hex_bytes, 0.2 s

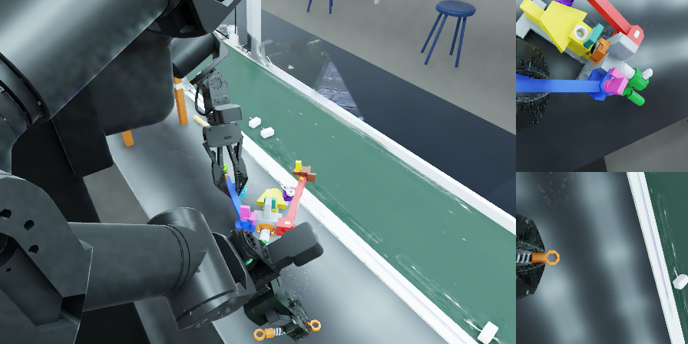R 83 652 330, 54 84 5, 21 -8 -97, 13. L -59 627 639, 17 87 -47, -94 0 -34, 16. Camera 717, 0 66 75, 100 0 0

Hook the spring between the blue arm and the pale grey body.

86C5D676C7C977176FFFF80F7B97FD7917F98C1FFF
